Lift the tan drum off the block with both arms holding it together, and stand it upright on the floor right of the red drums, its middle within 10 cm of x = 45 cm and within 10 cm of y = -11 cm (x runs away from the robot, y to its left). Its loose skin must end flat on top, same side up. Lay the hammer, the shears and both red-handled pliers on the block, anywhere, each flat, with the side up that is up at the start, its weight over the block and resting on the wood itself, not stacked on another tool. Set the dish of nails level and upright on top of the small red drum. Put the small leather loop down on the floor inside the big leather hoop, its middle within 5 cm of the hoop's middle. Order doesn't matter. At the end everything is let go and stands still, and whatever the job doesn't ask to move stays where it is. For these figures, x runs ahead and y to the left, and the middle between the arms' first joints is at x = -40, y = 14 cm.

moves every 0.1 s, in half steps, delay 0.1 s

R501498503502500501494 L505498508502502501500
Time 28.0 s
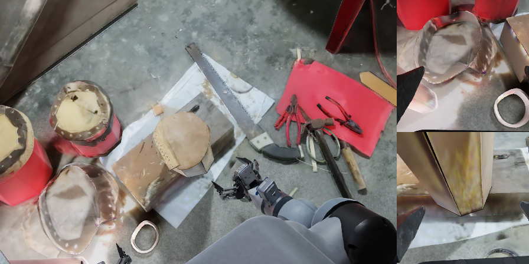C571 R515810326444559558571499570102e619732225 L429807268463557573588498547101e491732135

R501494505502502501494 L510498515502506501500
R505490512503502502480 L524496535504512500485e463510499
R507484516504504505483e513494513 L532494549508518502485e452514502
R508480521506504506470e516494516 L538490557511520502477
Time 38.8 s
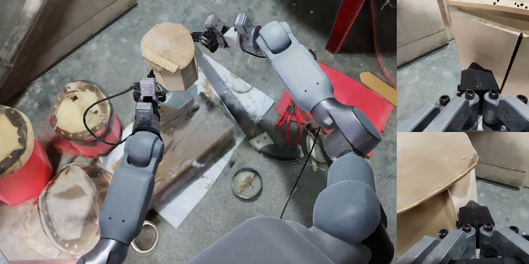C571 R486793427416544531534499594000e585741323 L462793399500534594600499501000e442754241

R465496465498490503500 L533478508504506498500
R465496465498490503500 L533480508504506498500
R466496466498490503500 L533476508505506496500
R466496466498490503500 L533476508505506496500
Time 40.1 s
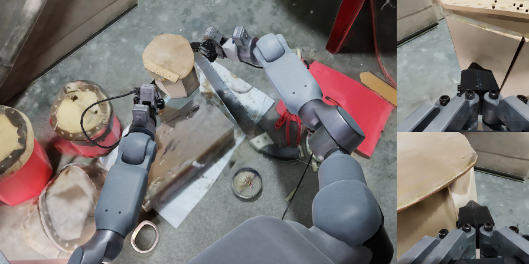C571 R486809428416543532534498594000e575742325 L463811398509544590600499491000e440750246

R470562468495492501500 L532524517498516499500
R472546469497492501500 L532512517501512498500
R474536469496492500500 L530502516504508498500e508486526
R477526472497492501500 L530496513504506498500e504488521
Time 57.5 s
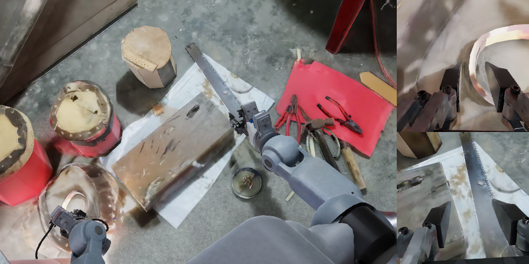C571 R528824378469566568591499542048e611752263 L388861298454584530554499584028e432757194

hold
hold
hold
hold
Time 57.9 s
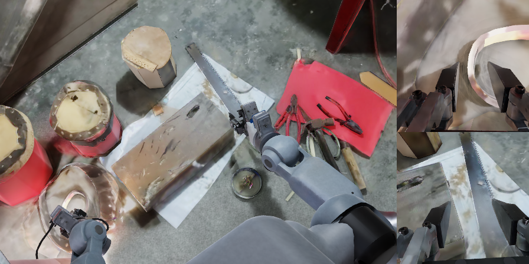C571 R528824378469566568591499542048e611752263 L388861298454584530554499584031e432757194

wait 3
R509502496498502499500 L500492500
R517506494494502499500 L501484498
R534512485489504496509 L501462498
R548512482487506495509 L500444496
R560512477487506495511e540468507 L503432499
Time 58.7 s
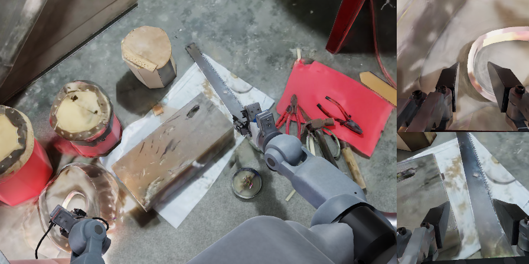C571 R533826376472570565592499540053e613750262 L389856297454584529554500584031e431756192

R563512477489506496506e550460513 L506428501
R565512476492502493500 L512432495503502502500
R561514471495502497500 L517436491505504503500
R564512475 L530448481507506504507
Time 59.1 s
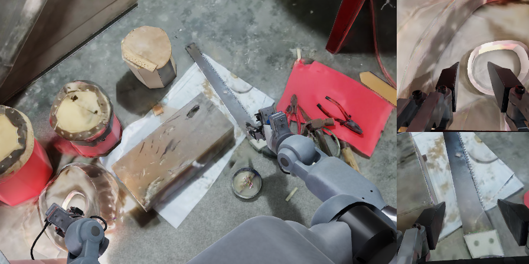C571 R545829371477576561593499537061e621744262 L390843297454583531554500584031e429754186

R565512473497502498500e548448498 L538454476508508507507e510488443
R567512472e547446502 L547462467508510507511e514486436
R565510473497500498500 L553466466509512508508
R563514468 L552468463508512510511
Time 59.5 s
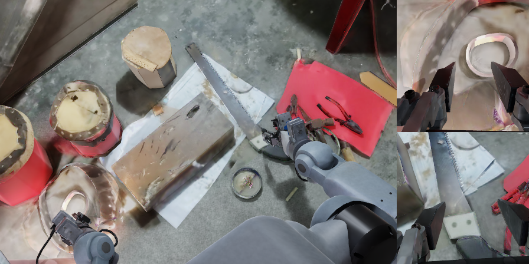C571 R557831366478577560593499536061e628735260 L398835291451579537559498581040e430751175

R566512474497500498500 L556470464509512508507
R570516472 L556470464509512508510
R569514473497502498500 L557470462508512510507
R570516472 L559470463508512507510
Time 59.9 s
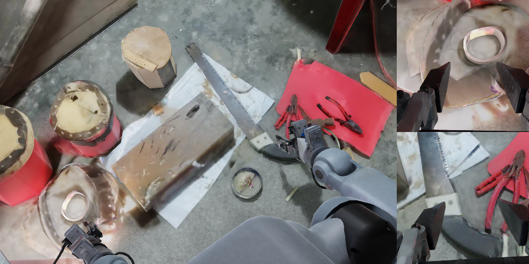C571 R570833361478578558593500536061e633727256 L407828284449572546566498576052e431745164

R566514474497502498500 L557472462508512507507
R569514473 L555470463508512510511e512470452
R569512473497502498500 L560472461508512507508e514472453
R570514472 L558472460508510507511
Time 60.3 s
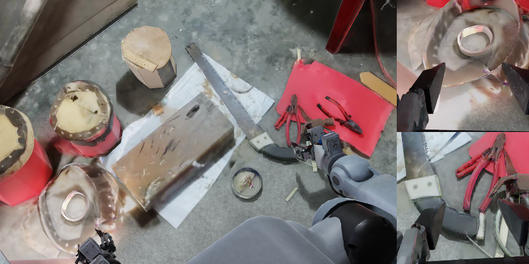C571 R582836356479579557594500534061e637721253 L418822277448566554572499570063e432740155

R568514475497502498500 L553470462509512508507
R569514473495500497500 L546480469506510506507
R563512477 L532488477502506504500
R544508484 L518490490
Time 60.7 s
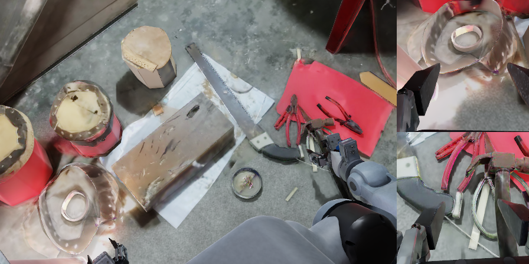C571 R595839351480581555594500534061e639716250 L427817271449560561576499565073e432734149

R536508486498502499500 L509496493
R532504489 L501496498
R533506487
R528506488498502499500
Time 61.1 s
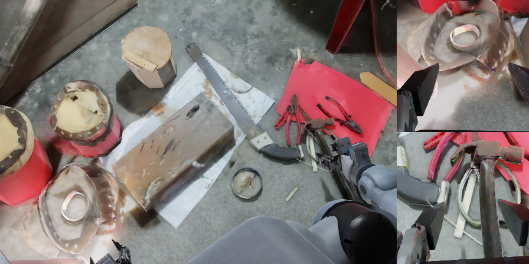C571 R602840348481581555594499534061e640713249 L428816270449560562576499564074e433734148

R521504492
R510502494
R509502496
R510502494
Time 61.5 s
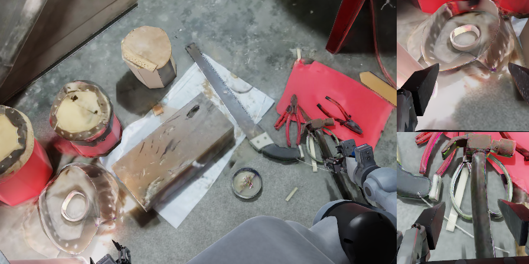C571 R605841347482582555594499533061e640712249 L428816270449560562576499564074e433734148

R516502493
R516502493498500499500
R512502495
R505502499
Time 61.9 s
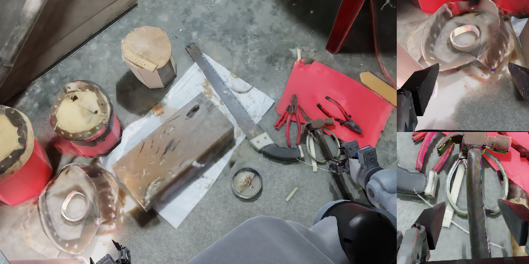C571 R608841346482582554595499533061e640712248 L428816270449560562576499564074e433733148

hold
hold
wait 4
R501504498495500497500
R502508497490500497500
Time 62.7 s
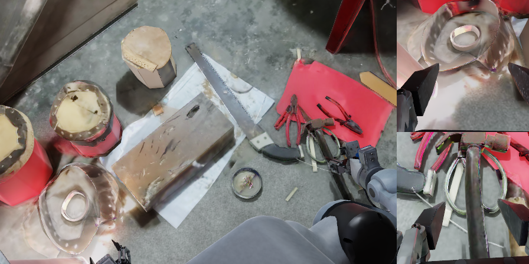C571 R609842345483583553595499533061e640712249 L428816270449560562576499564074e433733148

R501516498482498494500
R504524498475498492500
R507528500469498489500
R509532496468498488500
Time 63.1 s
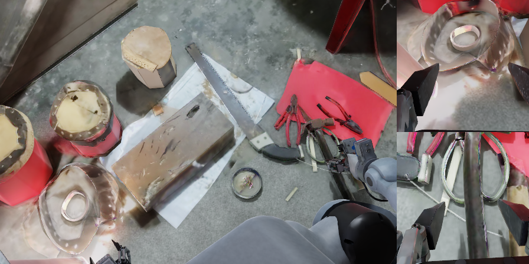C571 R610846344486591540594500533061e641712256 L428816270449560562576499564074e433733148

R507532500474498489500
R507532500477500491500
R504534500487500495500e496500565
R502534504e499496557
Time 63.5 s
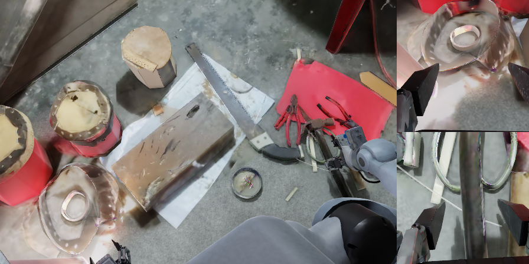C571 R611852343492597522594500534061e641715267 L428816270449560562576499564074e433733148

R506530497
R504526493
R499512502498500499460
R498504499498500499460e501496514
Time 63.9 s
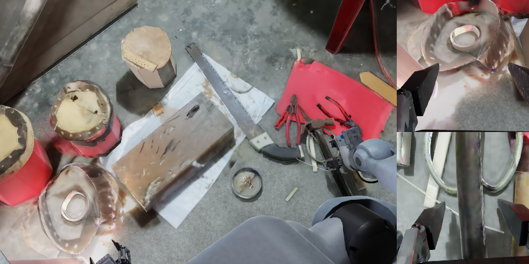C571 R611857343493598521594499534056e640715274 L428816270449560562576499564074e433733148

R500500500500500500460e502492513
R502500501500500500468
R500500500500500500471
R500500500500500500471
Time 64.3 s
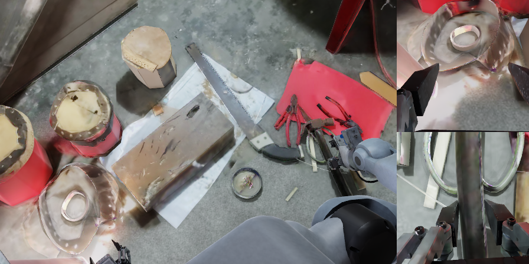C571 R611857343493598521594499534030e640714275 L428816270449560562576499564074e433733148

R500500500500500500471
R500494500
R500488500
R499470502
R495456509e515446525
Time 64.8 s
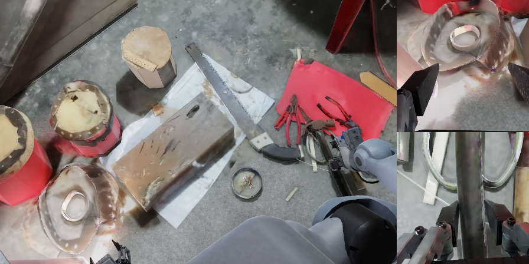C571 R612856342494598520594499534030e641712276 L428816270449560562576499564074e433733148

R494446510e517434533
R496444507
R495456501
R495466504
